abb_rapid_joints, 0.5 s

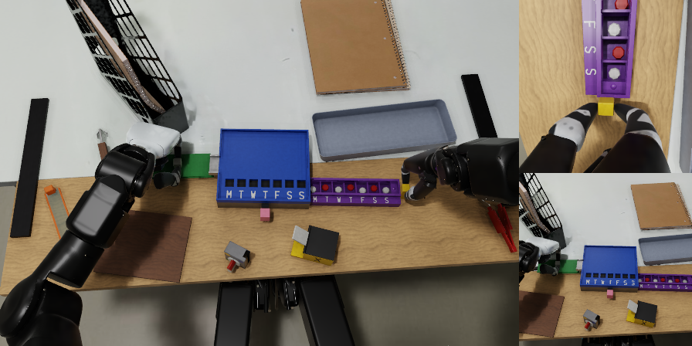R joints -97 -35 141 11 52 21 2, 486 -232 26, -8 6 -99, 100 -1 -8, 15, tips 6 55 209, 13 87 202, -3 54 137, -25 64 135, -47 75 135. L joints -47 31 -33 16 53 7 -47, 546 210 27, 3 -36 -93, 100 1 3, 14, tips 9 59 193, 17 127 184, 25 88 133, 47 95 126, 69 106 120. Camera 119 51 891, 42 0 -91, -1 -100 0
T_ROB_R: MoveAbsJ [-97.3,-35.1,141.2,11.2,51.9,20.7,2.5], vmax, fine, tool0;
T_ROB_R: g_MoveTo 15.1;
T_ROB_R: Set_thumb [6.1,55.4,209.5];
T_ROB_R: Set_index [12.9,87.3,201.9];
T_ROB_R: Set_middle [-2.6,54.5,137.4];
T_ROB_R: Set_ring [-25.4,63.6,135.4];
T_ROB_R: Set_little [-47.4,74.8,135.2];
T_ROB_L: MoveAbsJ [-47.1,31.3,-32.5,15.8,53.4,7.5,-46.6], vmax, fine, tool0;
T_ROB_L: g_MoveTo 14.2;
T_ROB_L: Set_thumb [8.7,58.9,193.1];
T_ROB_L: Set_index [16.7,126.7,183.7];
T_ROB_L: Set_middle [25.2,88.3,133.3];
T_ROB_L: Set_ring [47.0,95.1,125.8];
T_ROB_L: Set_little [68.8,106.4,120.1];

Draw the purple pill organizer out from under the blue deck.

T_ROB_R: MoveAbsJ [-95.6,-39.1,138.3,11.8,47.1,20.2,4.5], vmax, fine, tool0;
T_ROB_R: g_MoveTo 0.0;
T_ROB_R: Set_thumb [6.2,55.3,209.5];
T_ROB_R: Set_index [13.1,88.0,202.1];
T_ROB_L: MoveAbsJ [-46.9,29.0,-30.3,15.6,56.2,6.8,-48.9], vmax, fine, tool0;
T_ROB_L: g_MoveTo 0.0;
T_ROB_L: Set_thumb [8.6,58.6,193.0];
T_ROB_L: Set_index [16.7,126.8,183.7];
